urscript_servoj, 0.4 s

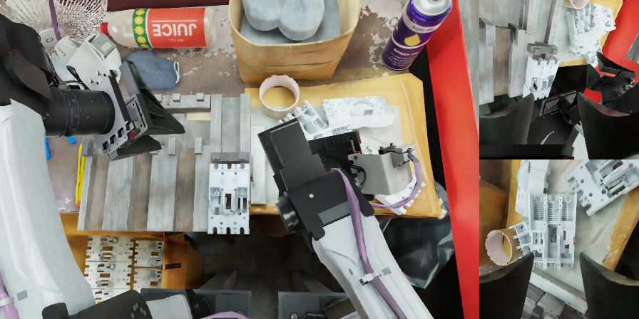R joints 24 75 52 -51 41 98, 281 -108 126, 46 -52 -72, -89 -28 -37, 58. L joints 23 97 98 -86 37 1, 297 158 240, 30 -53 -79, 25 -76 60, 57. Camera 144 8 706, 23 7 -97, 1 -100 -7
servoj([0.4141, 1.3081, 0.9091, -0.8827, 0.7206, 1.7154]) # right
rq_move(84) # right
servoj([0.4078, 1.6966, 1.7143, -1.5034, 0.6532, 0.0220]) # left
rq_move(89) # left

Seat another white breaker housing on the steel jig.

servoj([0.4171, 1.3245, 0.9478, -0.8984, 0.7104, 1.7231]) # right
rq_move(86) # right
rq_move(92) # left
